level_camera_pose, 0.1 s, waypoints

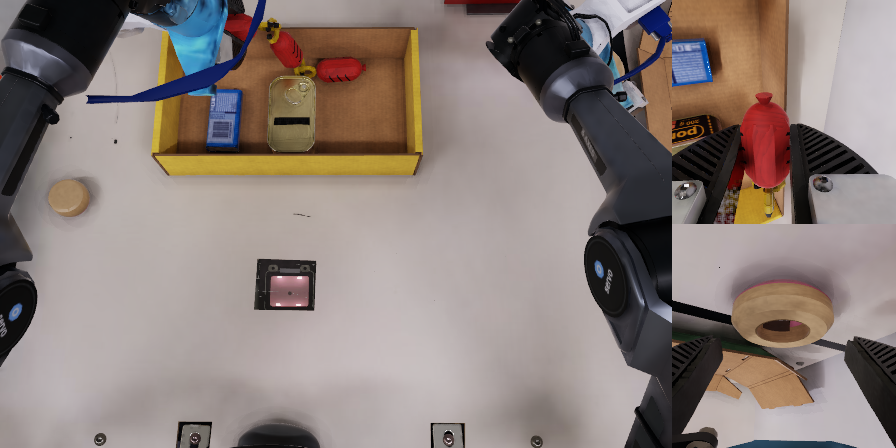R 318 642 389, 59 72 35, -51 0 86, 95. L -118 569 384, 18 90 39, -2 -39 92, 28. Camera 834, -1 96 27, 100 1 0
R580661347559572535449500586095 L471642346518590539498461592028

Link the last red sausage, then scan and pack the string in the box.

R581659347561571535451499587096 L466646345516592536496464593000
